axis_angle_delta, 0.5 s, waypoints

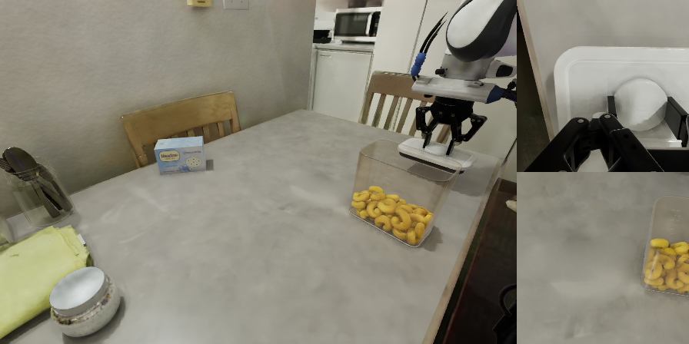R 438 -297 88, -2 -1 -100, 99 -12 -2, 49. Camera 350 437 374, 60 -61 -51, -72 -70 -2

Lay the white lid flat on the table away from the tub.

position: 0.8 -0.3 -3.2; rotation: 0.57 -0.48 0.66 1.3; gripper: 3.0
